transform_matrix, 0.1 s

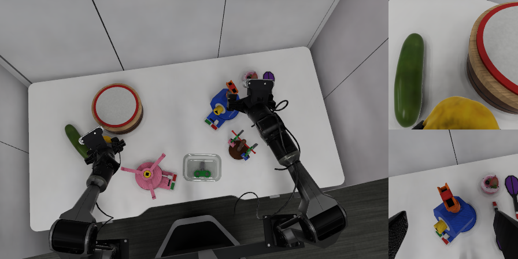R 425 -202 293, 71 9 -70, -6 -98 -19, 89. L 366 288 97, 49 20 -85, 36 -93 -1, 64. Camera 65 2 1257, 27 -3 -96, -13 -99 0
right matrix: 0.700 -0.059 0.711 0.425 -0.175 -0.980 0.091 -0.202 0.692 -0.188 -0.697 0.293; gripper: 0.089
left matrix: 0.793 0.363 0.490 0.366 0.303 -0.932 0.200 0.288 0.529 -0.010 -0.849 0.097; gripper: 0.064

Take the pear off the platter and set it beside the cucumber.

right matrix: 0.701 -0.059 0.711 0.425 -0.175 -0.980 0.091 -0.202 0.691 -0.188 -0.697 0.293; gripper: 0.090
left matrix: 0.805 0.348 0.481 0.368 0.291 -0.937 0.192 0.286 0.518 -0.015 -0.855 0.078; gripper: 0.054
